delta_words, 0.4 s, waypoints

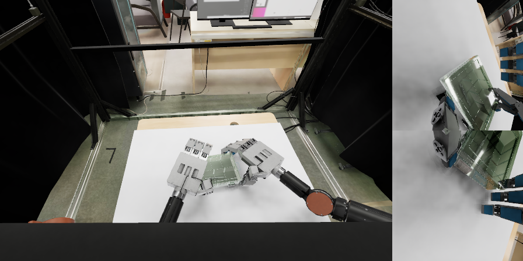R 183 676 330, -5 100 -4, 6 -4 -100, 100, tips -99 -40 148, -153 -186 136, -110 -184 140, -62 -170 138. L 14 638 295, -3 98 18, -18 -18 97, 139, tips -104 36 147, -154 200 130, -123 216 130, -92 230 129. Base. Head 0 50. Camera 701, -1 77 64, 100 1 0

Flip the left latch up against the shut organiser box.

R right 0 tipaway 0 close 6t500500500i499499500m499499500r500500500 L left 15 up 1 near 10 tipaway 0 close 1t500500500i500501500m500500500r500499500 B500500500
